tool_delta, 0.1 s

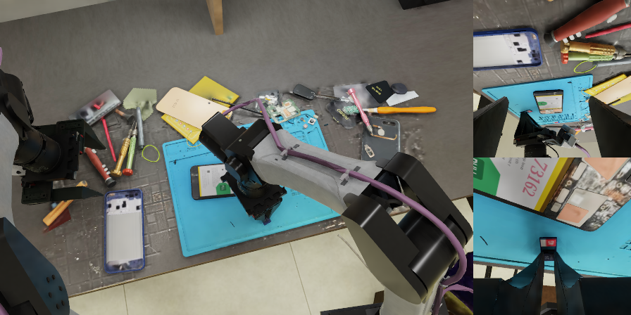R 50 792 190, 2 100 -2, 85 -1 53, 10. L -254 705 247, 16 99 6, -6 -5 100, 86. Camera 809, 0 93 36, 100 0 0

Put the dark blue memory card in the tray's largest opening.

R500500500500500500498 L500500500500500500501
